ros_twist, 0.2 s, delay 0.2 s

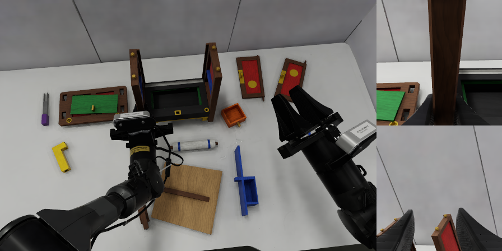R 358 -185 336, 90 42 16, 44 -84 -32, 40. L 465 91 118, 95 4 -32, 3 -100 -4, 16. Camera 156 6 760, 37 -4 -93, -9 -100 1

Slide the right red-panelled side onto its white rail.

right_twist: {linear: {x: -0.087, y: -0.015, z: -0.026}, angular: {x: 0.02, y: 0.14, z: 0.17}}
right_gripper: {position: 0.040}
left_twist: {linear: {x: 0.000, y: 0.000, z: 0.000}, angular: {x: 0.00, y: 0.00, z: 0.00}}
left_gripper: {position: 0.000}
